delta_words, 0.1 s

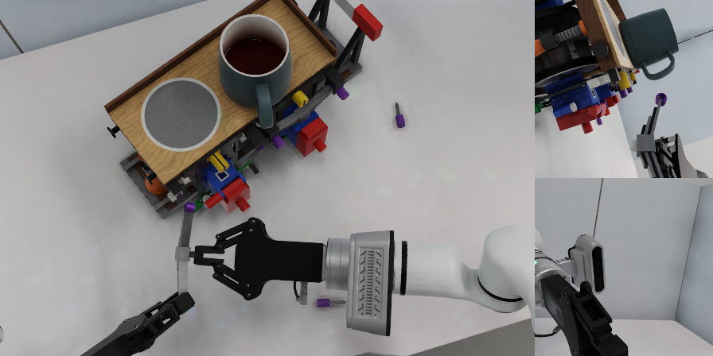R -72 770 148, -99 15 9, 6 -20 98, 6. L -96 766 95, 78 17 60, 33 -93 -18, 20. Camera 922, 0 96 30, 100 0 0

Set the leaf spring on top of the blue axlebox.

R right 0 tipaway 0 close 6 L left 5 up 1 near 4 open 6
